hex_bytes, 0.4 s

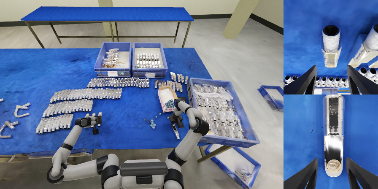R 303 978 460, 5 95 -30, -98 0 -18, 43. L -367 958 493, -7 86 50, -99 1 -15, 45. Camera 1013, 1 77 63, 100 -2 0

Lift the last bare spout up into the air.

7D88008708058398238177CE8087678008008007C8
